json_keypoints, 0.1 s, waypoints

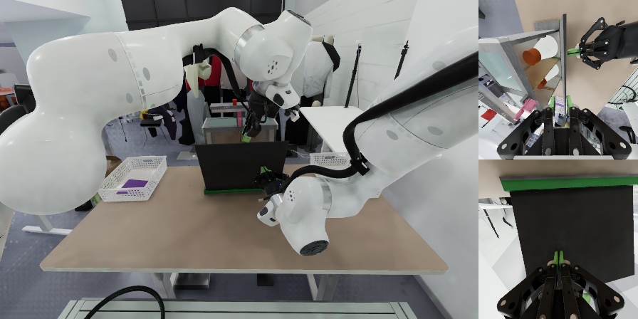R 537 -100 156, 97 25 0, -25 97 0, 0. L 526 -38 302, 32 33 -89, -94 -2 -34, 24. Camera -102 -43 547, 88 4 -47, 3 -100 -4
{"right": {"points": [421.2, -130.5, 155.7, 539.9, -110.1, 156.0, 534.8, -90.7, 156.1]}, "left": {"points": [488.0, -78.5, 408.8, 505.7, -38.7, 294.7, 547.1, -38.0, 310.0]}}

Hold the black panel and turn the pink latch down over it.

{"right": {"points": [430.9, -130.2, 154.6, 549.6, -109.8, 154.9, 544.4, -90.1, 154.9]}, "left": {"points": [478.8, -90.4, 401.9, 513.3, -36.0, 298.4, 552.3, -44.4, 316.1]}}
